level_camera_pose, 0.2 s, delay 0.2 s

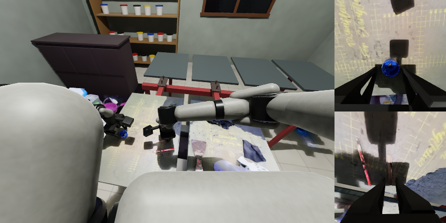R 2 536 328, 4 100 0, -17 1 99, 25. L -238 527 358, 25 97 -6, -24 1 -97, 60. Base. Camera 553, 0 72 70, 100 0 0
R500634332504600500483501599025 L441632339525597494476501403060 B500500500

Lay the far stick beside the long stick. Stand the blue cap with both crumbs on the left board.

R500633332503600500482500598026 L440632339525597494476501403062
